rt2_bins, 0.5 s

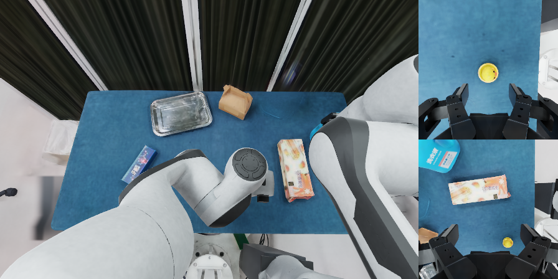R 332 -245 326, 2 -1 -100, -100 -1 -2, 85. L 248 -47 124, 0 0 -100, -100 -2 0, 58. Camera 124 14 867, 37 5 -93, 11 -99 -1

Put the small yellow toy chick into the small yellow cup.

0 128 128 128 128 128 128 0 128 128 128 127 128 128 83
